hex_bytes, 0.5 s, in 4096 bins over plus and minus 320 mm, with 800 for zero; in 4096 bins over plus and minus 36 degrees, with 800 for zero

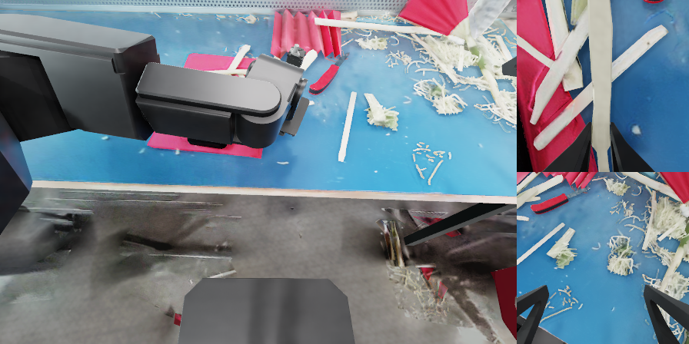R 392 200 299, -27 77 59, 91 -1 42, 99. L 31 357 323, 5 90 43, 92 13 -38, 18. Base. Camera 373, 0 87 50, 100 0 0

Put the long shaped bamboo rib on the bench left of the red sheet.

80080080080080080002A8457B57218057E57D4FFF800800800
